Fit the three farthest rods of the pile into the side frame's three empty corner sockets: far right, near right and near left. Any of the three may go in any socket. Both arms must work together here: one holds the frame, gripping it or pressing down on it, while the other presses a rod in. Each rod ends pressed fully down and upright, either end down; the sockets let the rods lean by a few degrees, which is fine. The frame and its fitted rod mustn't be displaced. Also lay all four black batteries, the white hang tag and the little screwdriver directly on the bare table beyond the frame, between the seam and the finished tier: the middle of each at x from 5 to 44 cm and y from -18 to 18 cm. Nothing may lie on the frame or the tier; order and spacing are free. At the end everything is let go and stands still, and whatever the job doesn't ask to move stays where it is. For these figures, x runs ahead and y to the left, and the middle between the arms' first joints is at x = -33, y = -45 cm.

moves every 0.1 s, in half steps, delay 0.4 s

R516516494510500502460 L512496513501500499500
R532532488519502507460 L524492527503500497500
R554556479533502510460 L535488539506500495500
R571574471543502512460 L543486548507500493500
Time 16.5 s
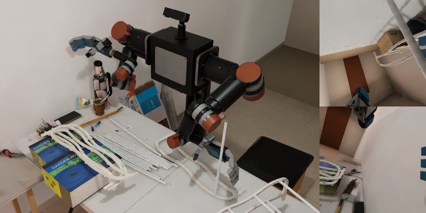C535 R387727715438537430565474429142e430787738 L552786545437531429578527443145e544740590

R580580466547502514489 L545486551507500493500e511516485
R584584465550502514481 L548486554507500493500e514524485
R584584462554500516500 L549490552507498493500
R584580459557498516500 L547486549507500493500
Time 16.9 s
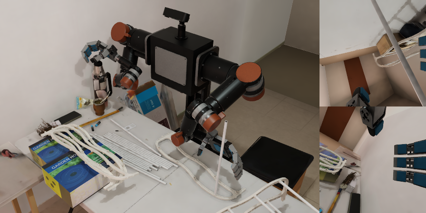C535 R401741709433549444565501424046e436792746 L561783555438536430578526444145e544741589

R586574452563492519500e553510538 L536490540506500495500
R548540470536492511500e531506526 L516498518e497506511
R547542471536494511500 L515496516503500497500
R575560446564486521500 L512496513
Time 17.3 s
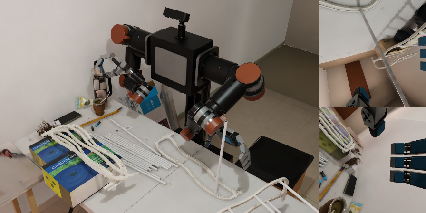C535 R420759700426559468562542434033e445795755 L571779566440541432580526445145e545744589

R584562438575480521500 L503502503
R581568441574478517500
R577574442570476510500
R559592458562472485500
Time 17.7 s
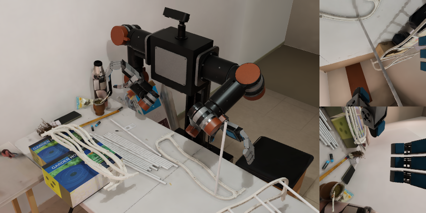C535 R432768691422560484560568458033e451796760 L574779569441544432580525446145e545745591

R541610471555470462500
R526610484545472452500e496502547
R516604494536478444500e486502542
R509576495526484458500
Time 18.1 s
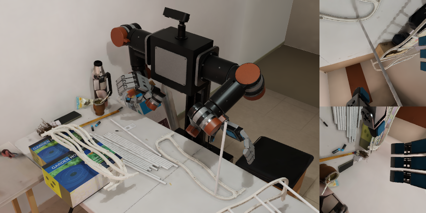C535 R448786679421562501561578512033e456797769 L574779569441544432580525446145e545746591

R504552499516490473500
R501526499506494486500
hold
hold
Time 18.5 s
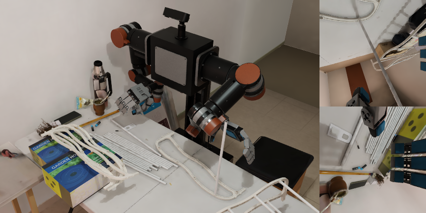C535 R453809676450586511580541545034e455797778 L574779569441544432580525446145e545746591

hold
hold
R499506496509490495500
R496510493518478490500
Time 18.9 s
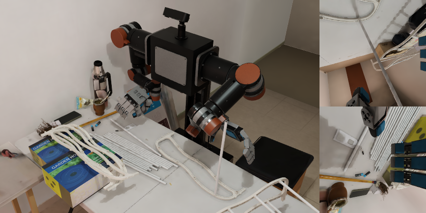C535 R453811676453587511580537547034e453797781 L574779569441544432580525446145e545746591

R493526498522464486500
R493544501527452482500
R496562525499472496500
R503576548471496510500
R503572551478498517500
R501546534484500515500
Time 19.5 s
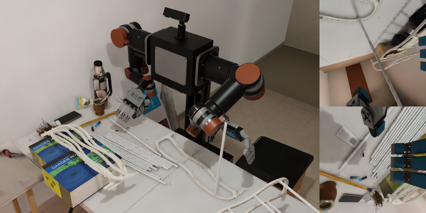C535 R452818675459590515566518573034e445796786 L574779569441544432580525446145e545746591

R501520516491502508500
R501504504
hold
hold
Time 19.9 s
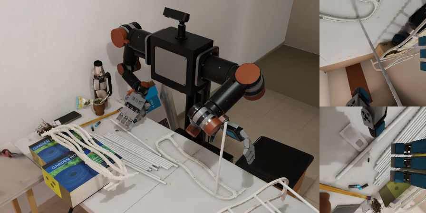C535 R453831684453588497563536568034e435795794 L574779569441544432580525446145e545746591

hold
R487510512 L500500500500500500460
R473518527499498501500 L500500500500500500460
R464524532497498505500 L500500500500500500460
R461528535 L500500500500500500460
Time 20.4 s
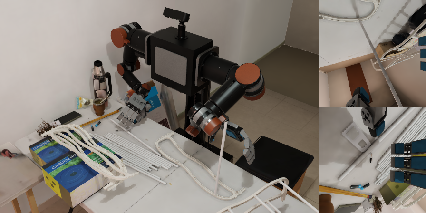C535 R453832685452587497563537568034e433794795 L574779569441544432580525446122e545746591

R476528521 Le505506493
R491530508 L500500500500500500496e505506493
R497522503 L501500499500500500493
R500514500
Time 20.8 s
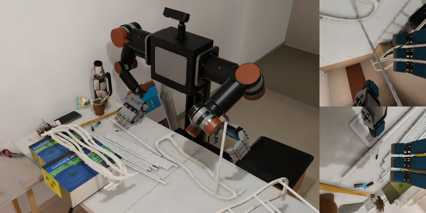C535 R446836691450587495562539568034e429793797 L574779569441544432580525446056e545746591

R500506500
hold
hold
hold
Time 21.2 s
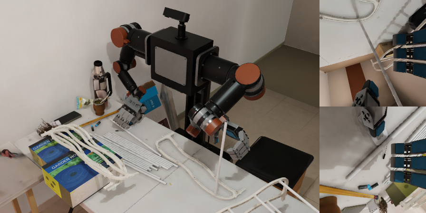C535 R445841692450586495562540568034e427792798 L574779569441544432580525446053e545746590

R499504499
R497508500499502501500
R500506500
R503504500
hold
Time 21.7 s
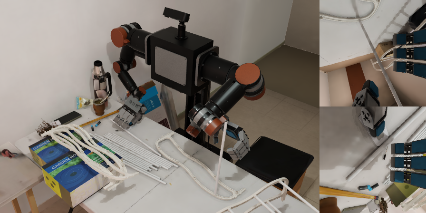C535 R445842692450586495562540568034e428792797 L574779569440543432580525446053e546746590

hold
hold
hold
R515500502
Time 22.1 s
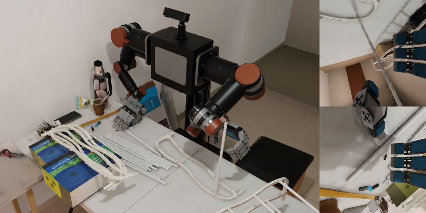C535 R445843692449586495562540567034e429793797 L574779569440543432580525446053e546746590

R531500502
R541500501
R547500501
R548500497
R547500493
R547500490
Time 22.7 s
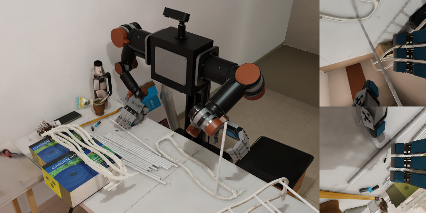C535 R452843692449586495562541567033e433794795 L574779569440543432580525446053e546746590

R546498488
R546498488
R547500487
R547500487
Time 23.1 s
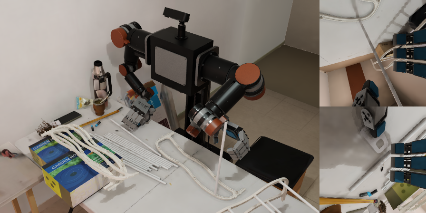C535 R462843691449586495562541567033e441795792 L574779569440543432580525446053e546746590

R545498487500502500500
R545498487
R547498487
R545498487
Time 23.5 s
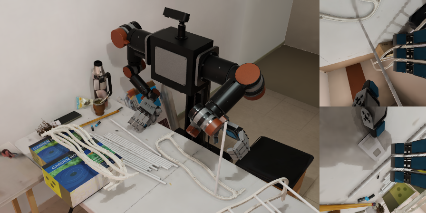C535 R471843688449586495562540567033e448796789 L574779569440543432580525446053e546746590

R545498487
R546500488
R546498488
R540498488
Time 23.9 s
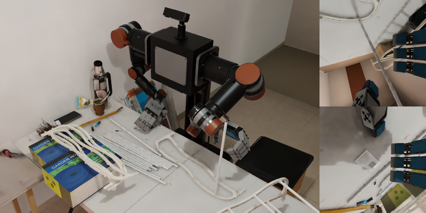C535 R481842686449586496563541567034e457796784 L574779569440543432580525446053e546746590

R533500489499502499500
R517498495
R504498499
hold
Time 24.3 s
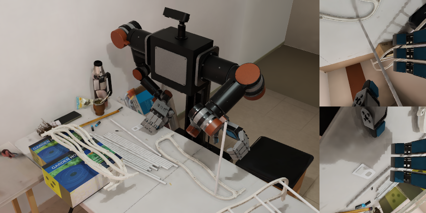C535 R491842683449586496563541567033e465795779 L574779569440543432580525446053e546746590

hold
R496484501
R491468502
R458480510500496500500
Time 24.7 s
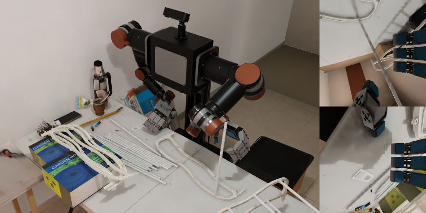C535 R493842682449586496563540566034e467794779 L574779569440543432580525446053e546746590

R427494517500494500500
R413498519500494500500
R407500522501492501500
R405500520501492501500
R408500520500494500500
